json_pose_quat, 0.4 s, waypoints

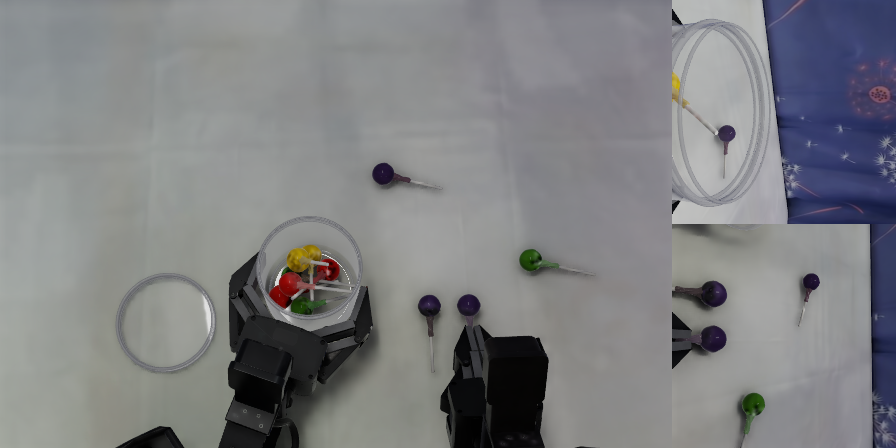R 277 -136 24, 76 0 -64, 0 -100 0, 2. L 358 18 51, 91 -37 -18, -37 -93 0, 99. Camera 157 8 862, 29 -1 -96, -5 -100 0
{"right": {"position": [0.277, -0.136, 0.024], "rotation": [0.001, -0.907, 0.000, -0.422], "gripper": 0.002}, "left": {"position": [0.358, 0.018, 0.051], "rotation": [0.121, 0.752, -0.147, 0.631], "gripper": 0.099}}

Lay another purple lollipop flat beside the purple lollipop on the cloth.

{"right": {"position": [0.278, -0.133, 0.039], "rotation": [0.003, -0.905, -0.003, -0.425], "gripper": 0.013}, "left": {"gripper": 0.079}}
